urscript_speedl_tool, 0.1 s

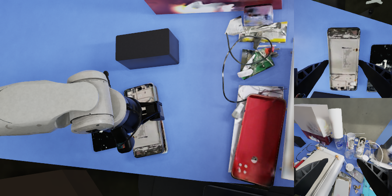R 226 653 164, -25 59 77, 96 2 29, 82. L -322 830 131, 0 100 0, -99 0 -17, 82. Camera 856, -34 92 20, 94 35 0

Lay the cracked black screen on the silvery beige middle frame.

speedl(in_tool([0.000, 0.000, 0.000, 0.00, 0.00, 0.00]), a=5) # right
rq_move(0) # right
speedl(in_tool([-0.004, 0.011, -0.072, 0.00, 0.00, 0.00]), a=5) # left
rq_move(0) # left
